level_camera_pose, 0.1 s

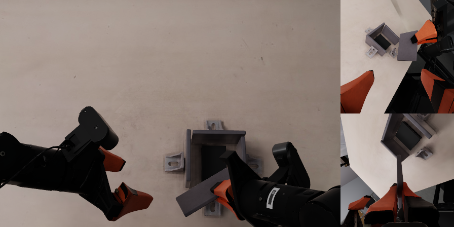R 87 711 140, -53 80 28, 46 55 -69, 9. L -67 672 148, 71 70 3, 50 -48 -72, 91. Camera 899, 0 93 37, 100 0 0
R522678285447580528546555431009 L483668287571570503550452428091

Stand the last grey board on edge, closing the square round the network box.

R523680287451584521537543417000 L481667288570571503551453428092
